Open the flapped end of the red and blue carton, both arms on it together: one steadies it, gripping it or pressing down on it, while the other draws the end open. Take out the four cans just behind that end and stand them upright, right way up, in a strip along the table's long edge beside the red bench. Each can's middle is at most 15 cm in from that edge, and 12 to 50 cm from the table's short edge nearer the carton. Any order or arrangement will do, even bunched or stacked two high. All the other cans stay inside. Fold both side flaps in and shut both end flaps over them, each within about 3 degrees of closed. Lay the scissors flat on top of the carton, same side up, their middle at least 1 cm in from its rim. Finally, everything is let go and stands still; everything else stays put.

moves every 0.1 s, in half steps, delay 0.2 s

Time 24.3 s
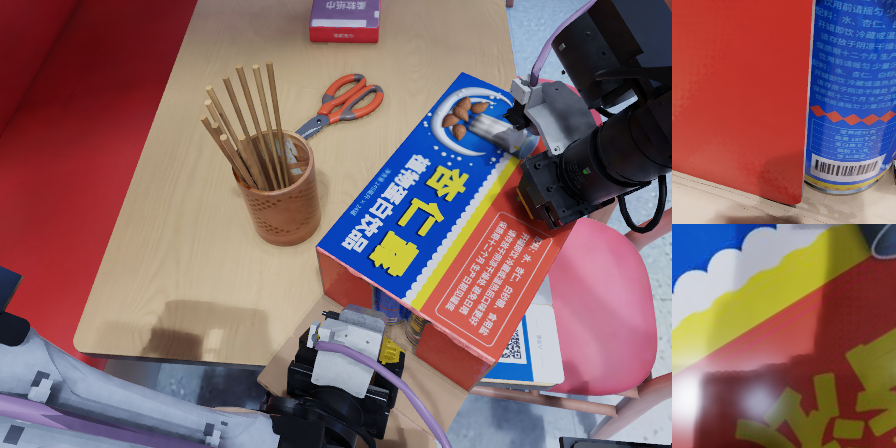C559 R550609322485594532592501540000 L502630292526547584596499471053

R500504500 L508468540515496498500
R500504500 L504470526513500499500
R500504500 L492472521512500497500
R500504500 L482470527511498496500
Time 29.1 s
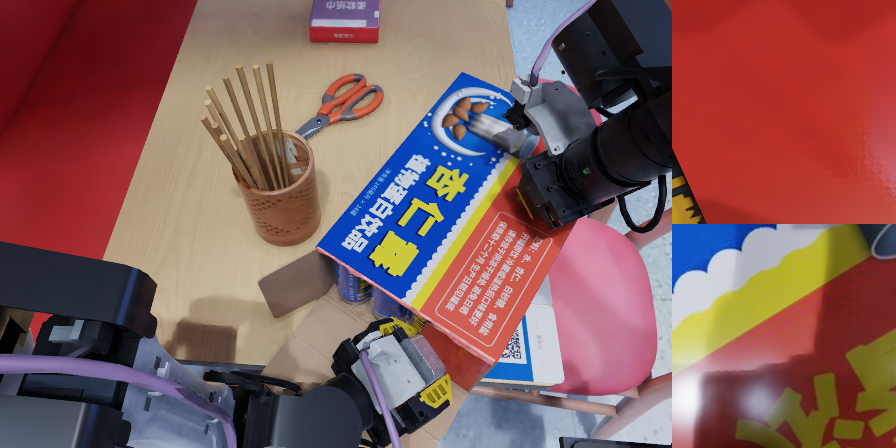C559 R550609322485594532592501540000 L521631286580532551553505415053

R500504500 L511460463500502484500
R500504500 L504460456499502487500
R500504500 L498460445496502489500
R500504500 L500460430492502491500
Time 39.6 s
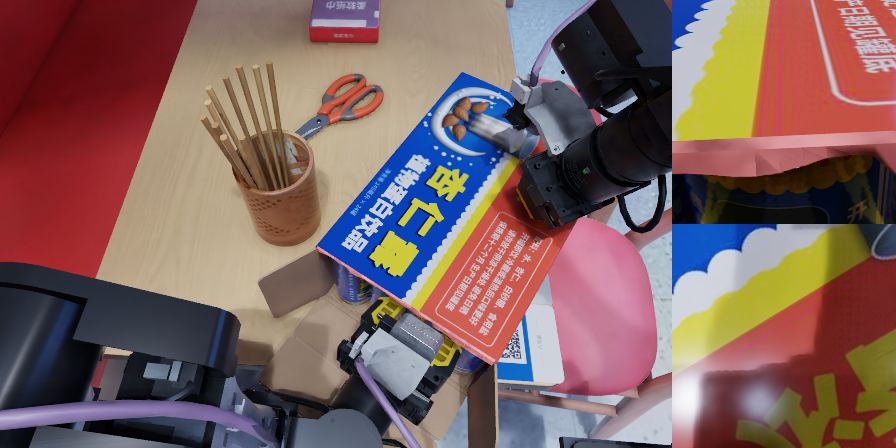C559 R550609322485594532592501540000 L520621295558509581581503441045

R500504500 L518492515
R500504500 L516494516
R500504500 L512494509
R500504500 L507494500
R500504500 L500496493
R500504500 L496496486
R500504500 L489498478
R500504500 L485498472
R500504500 L479498468
R500504500 L475500466
R500504500 L479498473499500498493
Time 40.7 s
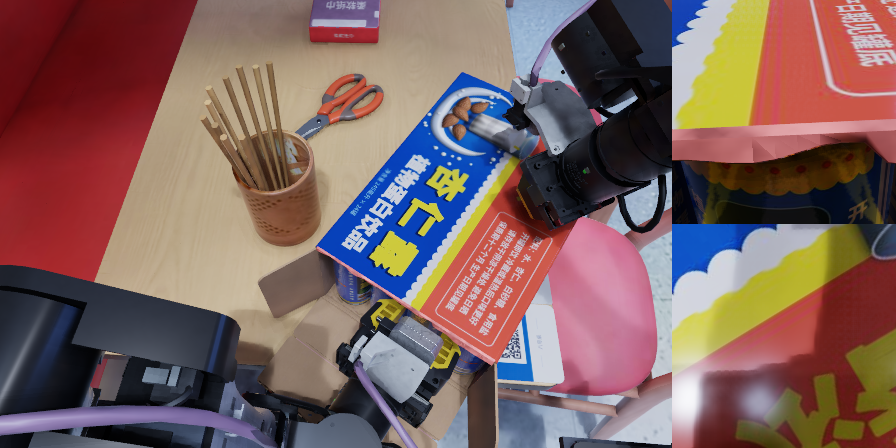C559 R550609322485594532592501540000 L520621294558509581581503442043

R500504500 L485494486
R500504500 L489490493499496494519
R500504500 L490490495499496494519
R500504500 L491490493499498494511
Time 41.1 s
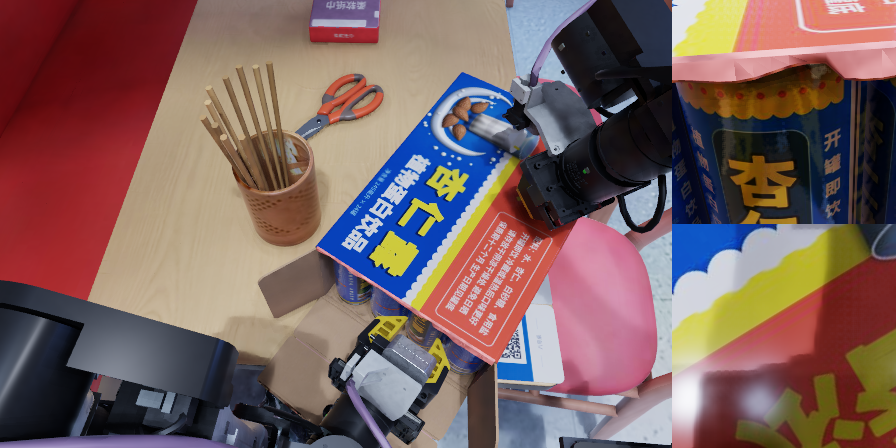C559 R550609322485594532592501540000 L518622290559510580580504441039

R500504500 L491490493499498494500
R500504500 L491490493499498494500
R500504500 L495490496499498494500
R500504500 L503492505499498494500
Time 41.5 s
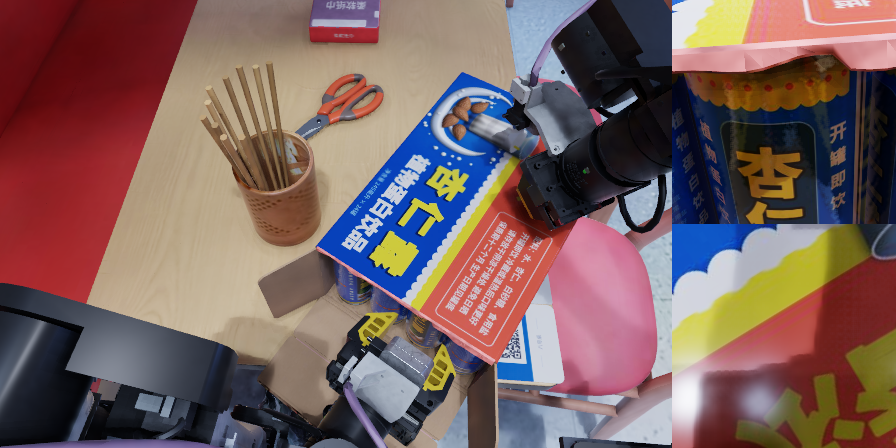C559 R550609322485594532592501540000 L517623290558510581581504441053

R500504500 L509494511
R500504500 L512498516
R500504500 L516502516
R500504500 L520506518
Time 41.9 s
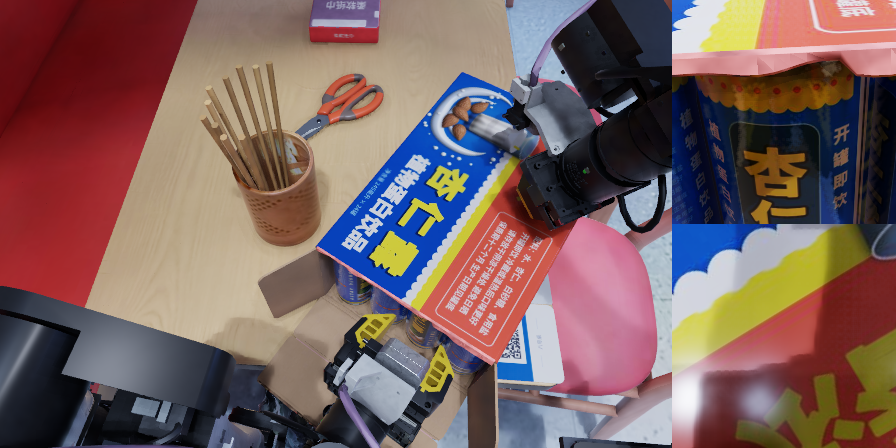C559 R550609322485594532592501540000 L517622290558509581581503442053

R500504500 L521510515
R500504500 L522514513499506503500
R500504500 L517516509501506506500
R500504500 L514514503501506506500
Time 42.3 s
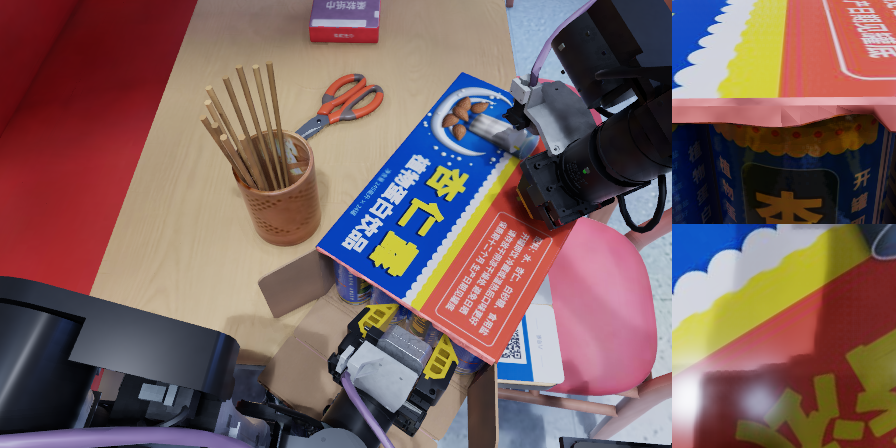C559 R550609322485594532592501540000 L518621292557507582582499443053

R500504500 L513514502501506506481
R500504500 L512514500501504506481
R500504500 L512514500501504506489
R500504500 L510514501501504506500
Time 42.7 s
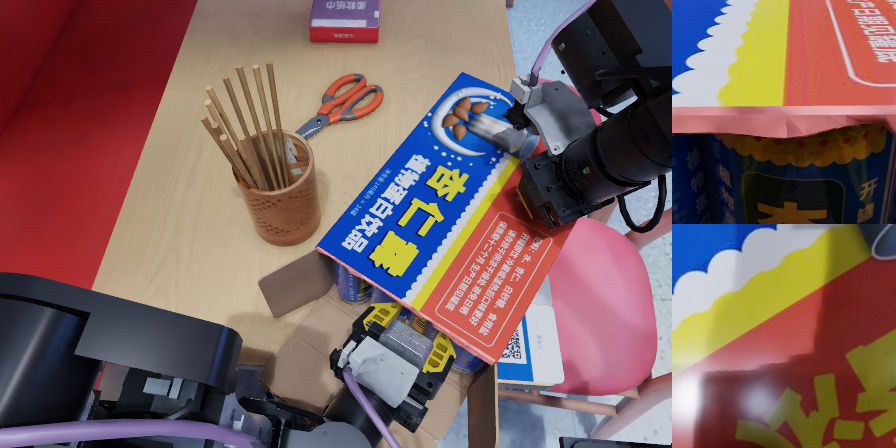C559 R550609322485594532592501540000 L518621293557508582582499443041

R500504500 L508514502501504506500
R500504500 L505510501
R500504500 L504504500
R500504500
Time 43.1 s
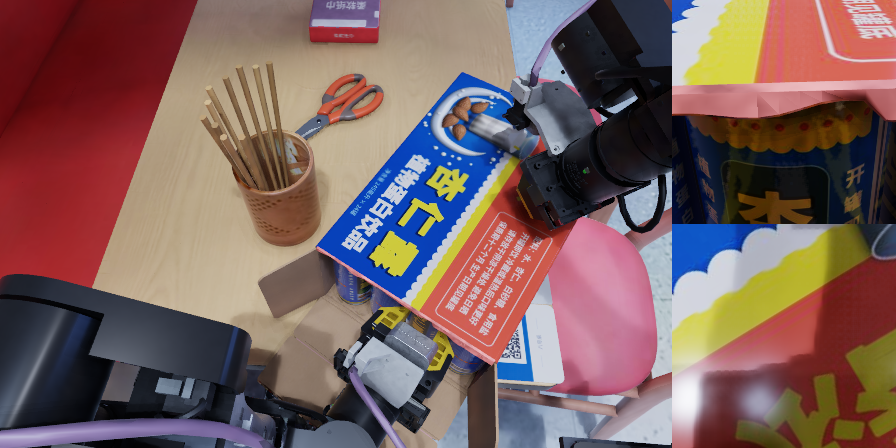C559 R550609322485594532592501540000 L519622293558508581581501442035

R500504500
R500504500
R500504500
R500504500
R500504500
R500504500
R500504500 L493490488500500500512
R500504500 L483482475500500500512
R500504500 L481482476500500500487
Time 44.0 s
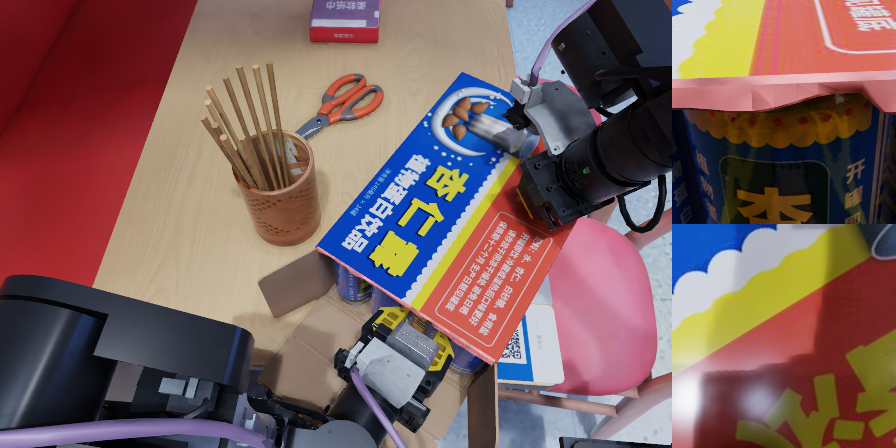C559 R550609322485594532592501540000 L519623293558509581581502442038

R500504500 L481480484499498498481
R500504500 L482486497499494498489
R500504500 L480492502499494498500
R500504500 L482492501500494496500
